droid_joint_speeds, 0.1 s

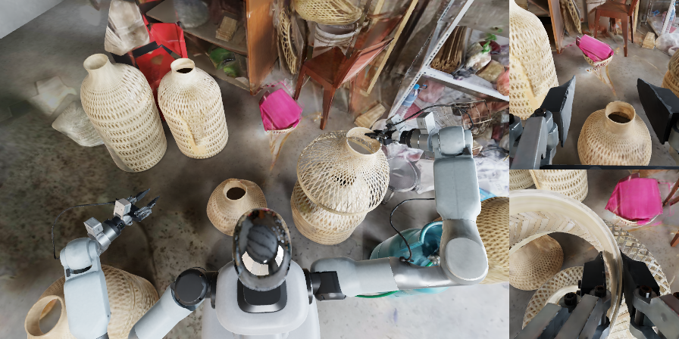R joints -59 -30 33 73 84 -31 -63, 533 -452 830, 61 48 -63, 61 -80 -1, 13. L joints 136 -43 -125 -117 -76 26 55, 333 406 749, 80 -53 -29, -55 -83 0, 52. Camera -82 18 1651, 49 -1 -87, -3 -100 -1

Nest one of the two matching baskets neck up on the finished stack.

[-0.16, -0.58, 0.02, 0.05, 0.65, -0.02, -0.05, 1.00, 0.14, 0.87, -0.16, 0.31, -0.04, 0.04, 0.26, 0.45]
